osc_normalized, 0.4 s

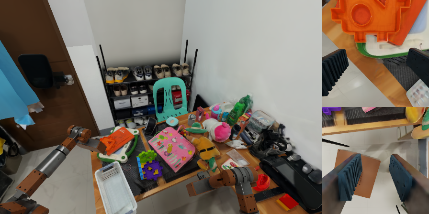R 340 -189 182, 28 8 -96, 27 -96 0, 35. L 591 368 90, 24 -9 -97, -30 -95 1, 79. Base. Camera 58 -1 920, 75 -2 -66, -1 -100 1

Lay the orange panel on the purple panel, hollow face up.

[0.000, 0.000, 0.000, 0.000, 0.000, 0.000, 0.19, 0.007, 0.028, -0.048, 0.009, 0.004, -0.009, -0.81, 0.000, 0.000, 0.000]
